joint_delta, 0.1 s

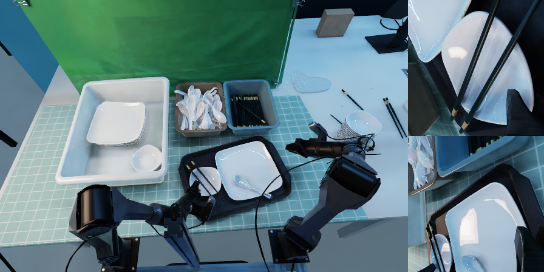R joints -41 99 -53 57 67 -58, 321 -355 123, 47 60 -65, -8 -71 -70, 14. L joints -76 96 -32 94 31 -40, 185 20 45, 59 -31 -74, -63 39 -67, 13. Camera -133 -17 926, 55 0 -83, -4 -100 -3

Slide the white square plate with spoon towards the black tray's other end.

R500500500500500500501 L501499496485498514499
